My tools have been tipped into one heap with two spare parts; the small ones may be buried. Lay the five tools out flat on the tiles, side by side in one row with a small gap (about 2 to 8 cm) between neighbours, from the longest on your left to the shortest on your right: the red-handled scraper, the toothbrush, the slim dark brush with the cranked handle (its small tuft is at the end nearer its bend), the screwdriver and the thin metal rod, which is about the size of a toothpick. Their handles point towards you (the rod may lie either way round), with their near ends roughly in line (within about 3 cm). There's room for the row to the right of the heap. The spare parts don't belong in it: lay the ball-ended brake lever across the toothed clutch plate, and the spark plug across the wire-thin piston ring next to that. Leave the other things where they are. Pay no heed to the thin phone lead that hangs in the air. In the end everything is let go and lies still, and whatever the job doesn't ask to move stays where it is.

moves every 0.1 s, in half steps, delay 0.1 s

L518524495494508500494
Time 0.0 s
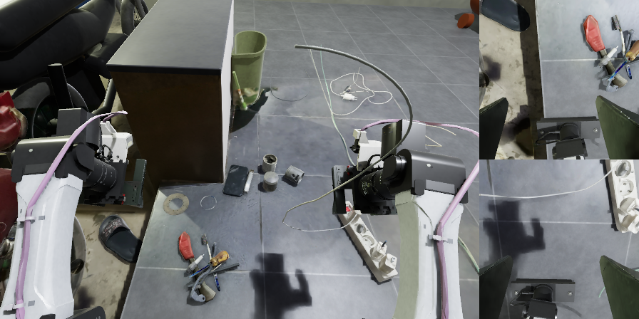C547 R571627330501588547600499499087 L435629334503589545600499496087

L537548490488516501494
L541546491490518501500
L541542489494520504490
L545542489496522504490
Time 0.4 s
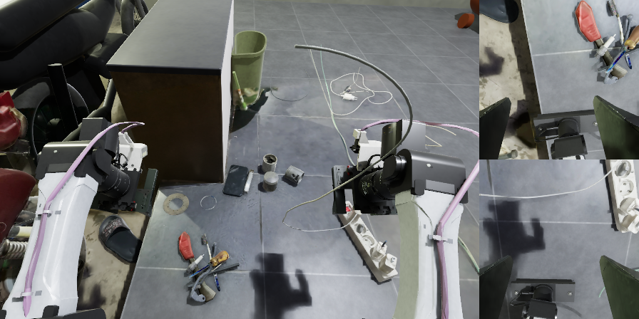C547 R571627330501588547600499499087 L441638333507593536599497488078

L549550487494524504494
L549558491490524505489
L547560493490524505490
L547562493488524507494
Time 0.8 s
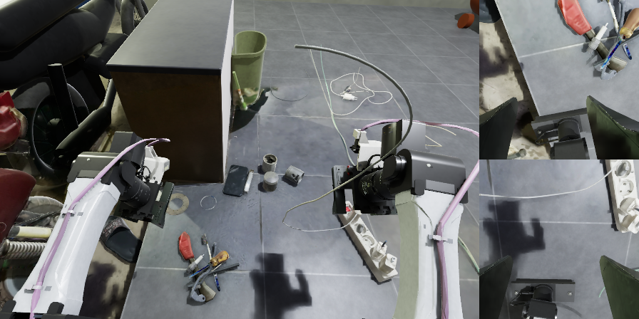C547 R571627330501588547600499499087 L449648331510595529597497477065

L530544496492518505500
L532548496492520505490
L538554498492522507490
L549566493488526507494
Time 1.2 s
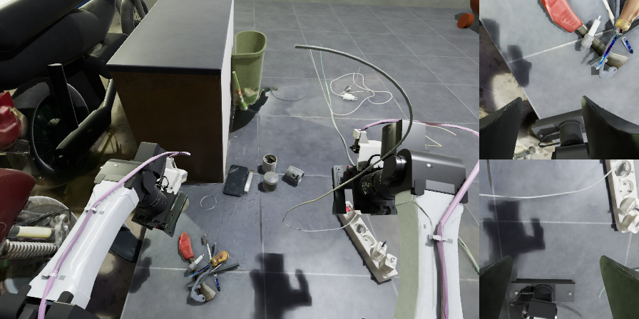C547 R571627330501588547600499499087 L456657330510597521594498465053

L549570493485526509490
L547570493487526509490
L546566495489526509494
L543564493489526509490
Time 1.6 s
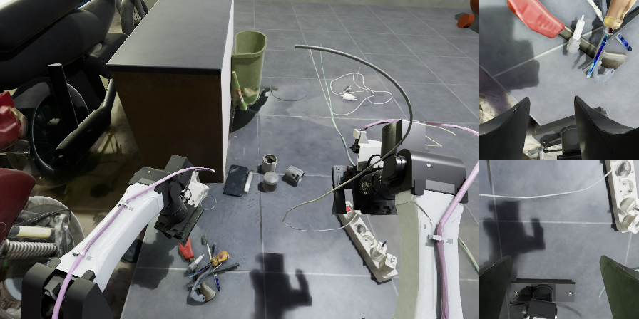C547 R571627330501588547600499499087 L465669328509599511588497452043

L538556494489524509490
L532548496491520509494
L526540498496516508500
L520532497498514506500
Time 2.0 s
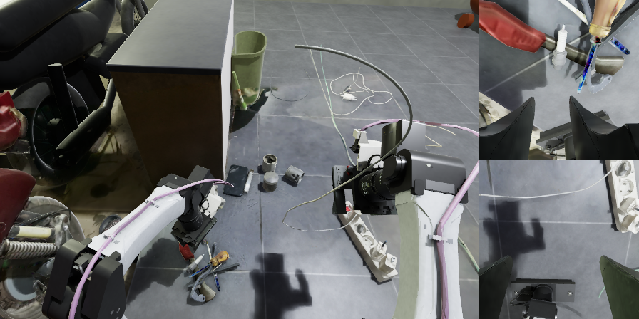C547 R571627330501588547600499499087 L471678327506600505582498443034

L512520499498510504500
L512516505500508504494
L513514509500508502494
L515514511502508502500
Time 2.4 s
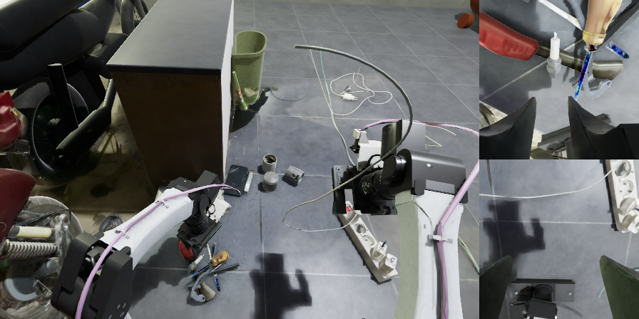C547 R571627330501588547600499499087 L473681327505600503580498440030

L515512511502508502500
L517510513504508502500
L517508515504508502500
L513504515504508500500
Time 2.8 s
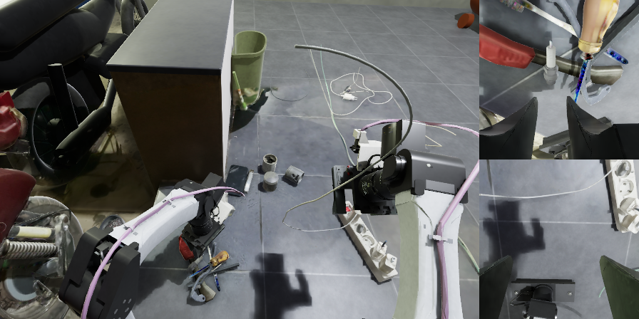C547 R571627330501588547600499499087 L475684327503600502578499438028

L509500515504506500500
L509496515506504498500
L509494515504504498500
L509494513504504498500
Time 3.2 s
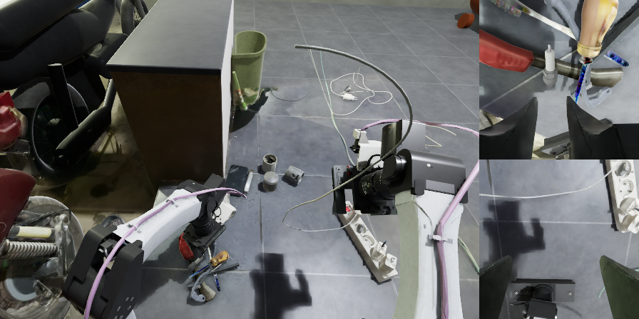C547 R571627330501588547600499499087 L476684327503600502578499437028

L507494512
L507494512
L507494510
L505496508
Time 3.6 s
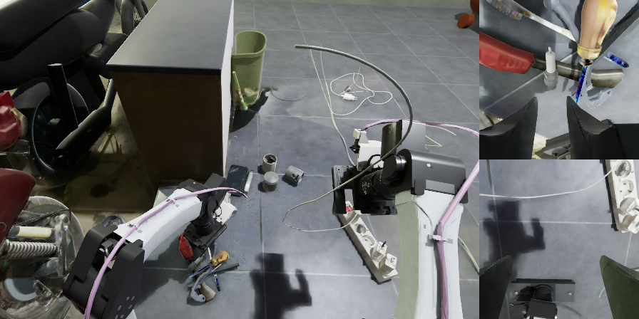C547 R571627330501588547600499499087 L476684328504600503577499436028

L502498504
hold
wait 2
L495528492496500504506
L491550485494500506506
